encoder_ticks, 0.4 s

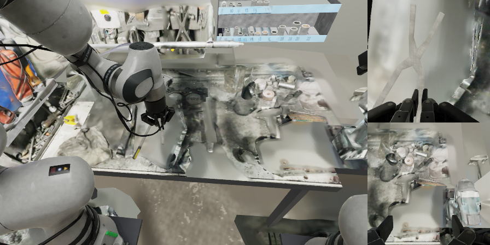R joints -2 -64 -8 -164 -6 128 -7, 350 -389 390, 49 -2 -87, 1 -100 2, 89. L joints 22 8 -39 -150 11 155 -48, 412 195 71, 0 -1 -100, 36 -93 0, 10. Camera -100 1 699, 65 12 -75, 11 -99 -7
2020,1314,1952,186,1980,3506,1969,89,2302,2140,1610,346,2174,3815,1507,10

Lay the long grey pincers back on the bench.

2020,1314,1952,186,1980,3506,1969,89,2200,2279,1706,431,2347,3842,1359,0
